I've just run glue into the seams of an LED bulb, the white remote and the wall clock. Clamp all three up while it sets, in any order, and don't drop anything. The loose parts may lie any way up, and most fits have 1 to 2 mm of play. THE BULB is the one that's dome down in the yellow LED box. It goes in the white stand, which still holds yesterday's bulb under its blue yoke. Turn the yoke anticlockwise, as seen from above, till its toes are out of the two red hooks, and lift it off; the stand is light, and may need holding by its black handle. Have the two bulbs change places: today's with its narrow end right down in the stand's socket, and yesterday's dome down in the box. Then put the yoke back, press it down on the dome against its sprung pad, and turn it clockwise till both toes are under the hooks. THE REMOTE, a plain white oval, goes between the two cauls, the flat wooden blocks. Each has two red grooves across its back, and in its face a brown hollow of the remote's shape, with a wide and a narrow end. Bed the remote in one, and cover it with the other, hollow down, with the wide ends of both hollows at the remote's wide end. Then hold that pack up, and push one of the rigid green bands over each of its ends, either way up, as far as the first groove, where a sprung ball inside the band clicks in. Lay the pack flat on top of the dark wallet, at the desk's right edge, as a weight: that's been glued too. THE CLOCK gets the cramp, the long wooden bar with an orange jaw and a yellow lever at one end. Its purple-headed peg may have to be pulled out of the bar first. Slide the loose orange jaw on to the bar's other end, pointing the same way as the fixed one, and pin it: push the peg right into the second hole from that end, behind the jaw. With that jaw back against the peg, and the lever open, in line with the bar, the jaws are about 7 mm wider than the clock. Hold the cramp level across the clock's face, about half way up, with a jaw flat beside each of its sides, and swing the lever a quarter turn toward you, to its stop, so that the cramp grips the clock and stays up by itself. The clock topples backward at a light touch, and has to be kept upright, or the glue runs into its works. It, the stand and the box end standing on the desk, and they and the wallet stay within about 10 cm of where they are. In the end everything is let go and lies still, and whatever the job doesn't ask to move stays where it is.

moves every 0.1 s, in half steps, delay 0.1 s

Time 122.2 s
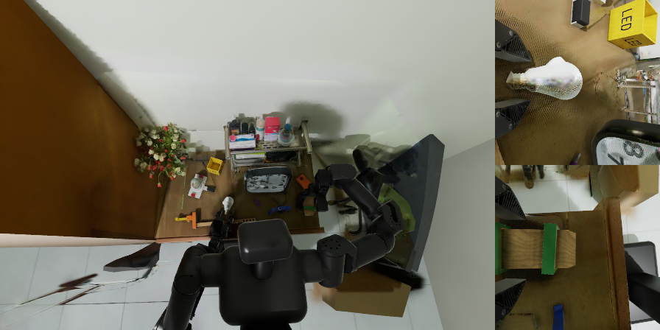C571 R583820305498598482400499505072e629735262 L467836293515565574598500480038e431756172

L502500500500500500462e492500503
L500500498500500500468
L500502498500500500468
L500502500500500500468
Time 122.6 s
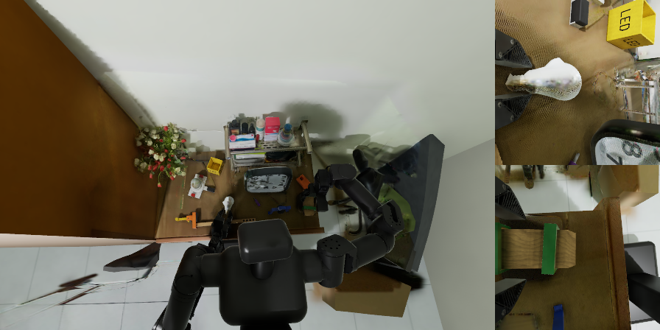C571 R583820305498598482400499505072e629735262 L468836293515565575598500480033e430756172

hold
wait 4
L500476498
L500450498
L484438499517510515490
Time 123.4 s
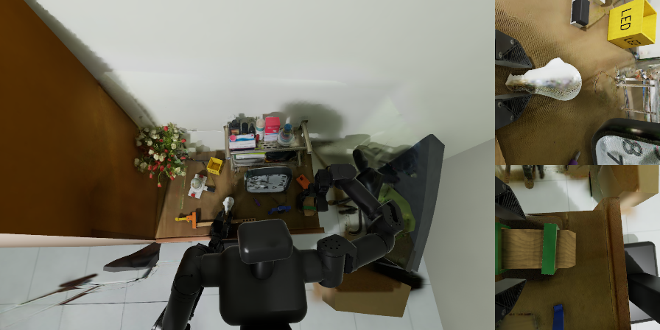C571 R583820305498598482400499505072e629735262 L468832292515566574598500480033e428753172

L470444496530522530490
L465470480533528542490
L461478479537530547490
L465484478535528550490
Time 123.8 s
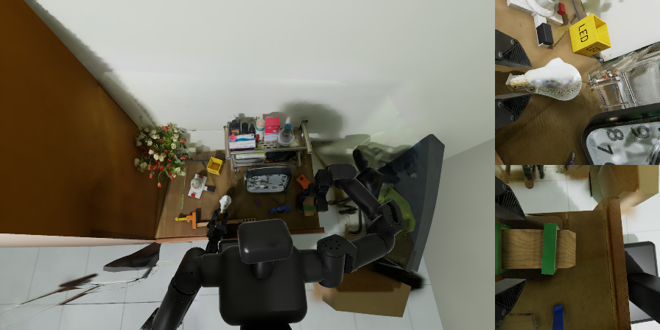C571 R583820305498598482400499505072e629735262 L461822291513548587589533468033e419746171

L463482481537524553490
L467478488535522552490
L467480490532520556490
L470476498532516558490
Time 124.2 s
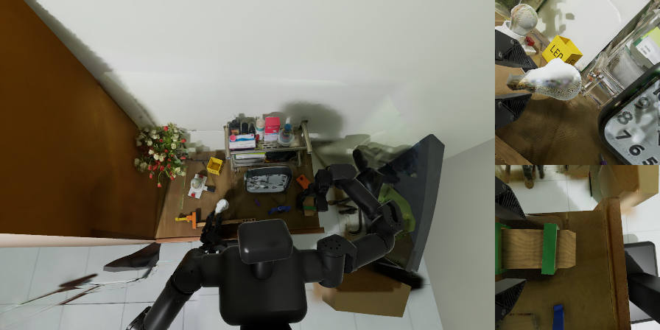C571 R583820305498598482400499505072e629735262 L453817289512529595561574470033e412742173

L472478502528514560490
L475472508524512562490
L477470514522510564490
L482468523518508563490
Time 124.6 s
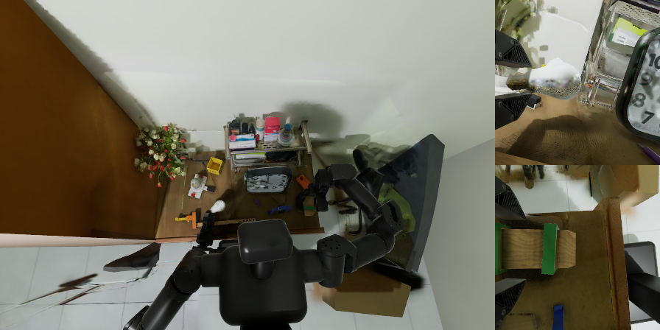C571 R583820305498598482400499505072e629735262 L447813290511516598516597482033e410742174

L486470531514506563490
L489466545510506565490
L490466553506506567490
L496464566500508564490
